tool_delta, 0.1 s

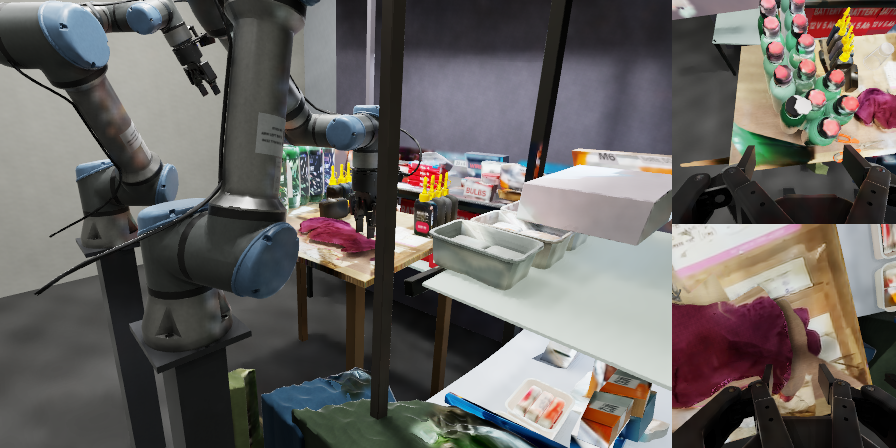R 77 336 1011, 0 100 0, 47 0 -88, 50. L -407 -14 1384, 37 88 28, 65 -4 -75, 87. Camera 405, 0 30 95, 100 0 0

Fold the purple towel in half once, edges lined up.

R500500510500500500501
